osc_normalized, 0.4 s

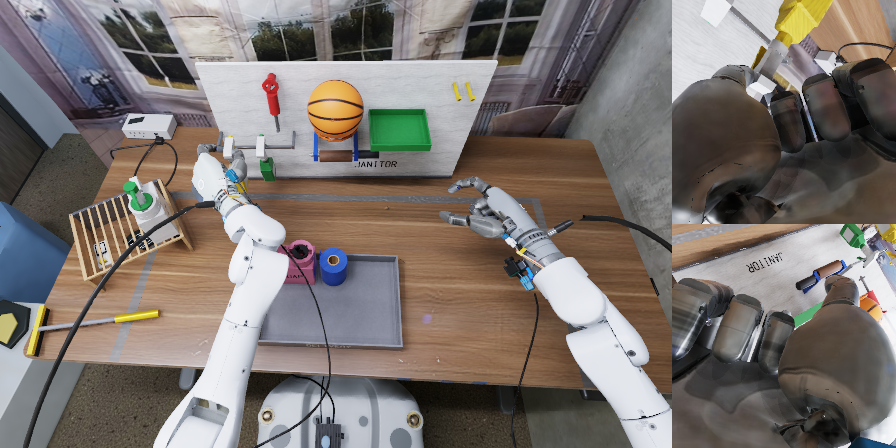R 581 -216 231, 33 75 -58, -91 41 0, 52, tips -62 -129 236, -59 -193 238, -27 -138 139, -6 -140 136, 14 -147 129. L 720 256 235, 85 -12 -51, 12 99 -3, 15, tips -57 144 234, -58 171 237, -27 136 142, -7 138 139, 12 145 130. Camera 152 3 853, 52 1 -85, 2 -100 -1

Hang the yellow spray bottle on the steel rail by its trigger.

[0.000, 0.000, 0.000, 0.000, 0.000, 0.000, -0.06, 0.000, 0.000, 0.000, 0.000, 0.000, 0.000, 0.000, 0.000, 0.000, 0.000, 0.000, 0.000, 0.000, 0.000, 0.000, 0.104, -0.001, -0.001, 0.000, 0.000, 0.000, 1.00, 0.000, 0.000, 0.000, 0.000, 0.000, 0.000, 0.000, 0.000, 0.000, 0.000, 0.000, 0.000, 0.000, 0.000, 0.000]
